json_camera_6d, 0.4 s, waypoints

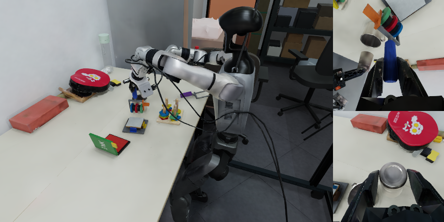R -161 -191 1091, -86 44 26, -4 -56 83, 47. L -141 -93 916, -26 46 85, -78 42 -47, 20. Camera 627, 0 -82 -57
{"right": {"position": [-0.161, -0.191, 1.091], "rotation": [-0.509, -0.703, -0.497, -0.038, -0.559, 0.829], "gripper": 0.047}, "left": {"position": [-0.141, -0.093, 0.916], "rotation": [0.569, 0.783, -0.252, -0.779, 0.416, -0.468], "gripper": 0.020}}

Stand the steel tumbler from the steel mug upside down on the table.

{"right": {"position": [-0.135, -0.172, 1.132], "rotation": [-0.496, -0.730, -0.471, 0.058, -0.569, 0.820], "gripper": 0.026}, "left": {"position": [-0.141, -0.093, 0.916], "rotation": [0.569, 0.783, -0.252, -0.779, 0.416, -0.469], "gripper": 0.008}}
